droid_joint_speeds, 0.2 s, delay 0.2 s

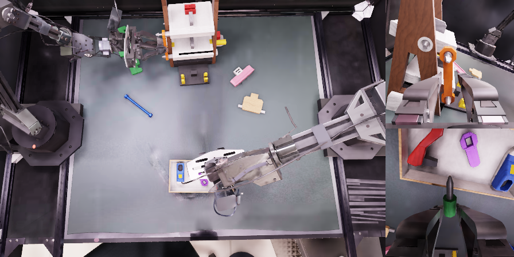R joints 19 25 0 -16 66 -76, -90 -21 75, 21 9 -97, -22 98 4, 16. L joints 59 24 48 -121 73 141, 245 112 109, 4 -100 -6, -93 -6 37, 22. Camera -160 30 802, 21 0 -98, -2 -100 0

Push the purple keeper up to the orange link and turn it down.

[-0.23, -0.18, 0.90, -0.78, -1.12, -0.08, 1.00, 0.14, -0.07, 0.09, 0.13, 0.04, 0.03, 0.57]
